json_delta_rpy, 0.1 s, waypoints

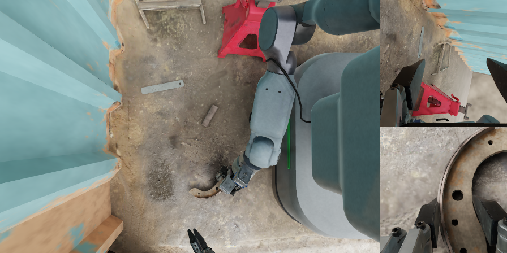R 235 172 11, 38 48 -79, 79 -62 0, 37. L 333 248 305, 48 -81 -33, 23 -25 94, 67. Camera 343 0 1074, 0 -6 -100, -100 -1 0

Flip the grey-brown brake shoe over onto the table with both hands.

{"right": {"position": {"x": 0.8, "y": -2.0, "z": 43.5}, "rotation": {"roll": -0.6, "pitch": 0.7, "yaw": 0.3}, "grip": 0.00}, "left": {"position": {"x": 0.2, "y": 0.1, "z": 0.1}, "rotation": {"roll": -0.1, "pitch": 0.0, "yaw": 0.1}, "grip": 0.65}}
